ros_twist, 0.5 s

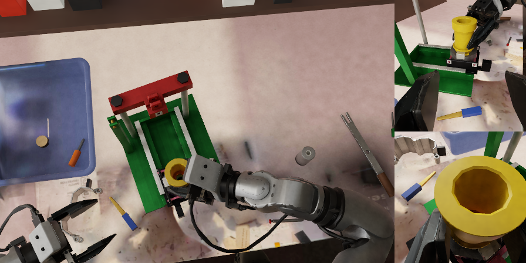R 255 43 88, 31 81 -50, 93 -36 1, 42. L 183 179 135, 43 -88 -20, -90 -44 0, 61. Camera 107 22 899, 27 -3 -96, -9 -100 0

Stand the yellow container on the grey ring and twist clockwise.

right_twist: {linear: {x: 0.001, y: -0.002, z: 0.000}, angular: {x: 0.00, y: -0.01, z: -0.57}}
right_gripper: {position: 0.000}
left_twist: {linear: {x: 0.000, y: 0.000, z: 0.000}, angular: {x: 0.00, y: 0.00, z: 0.00}}
left_gripper: {position: 0.060}
